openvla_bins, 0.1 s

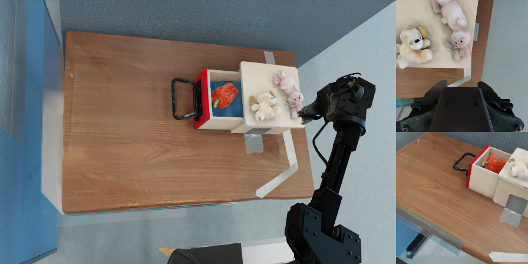R 244 -32 730, -15 23 96, 98 -11 18, 45. Camera 766, 32 -24 -92

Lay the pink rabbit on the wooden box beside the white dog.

128 127 128 128 128 128 209
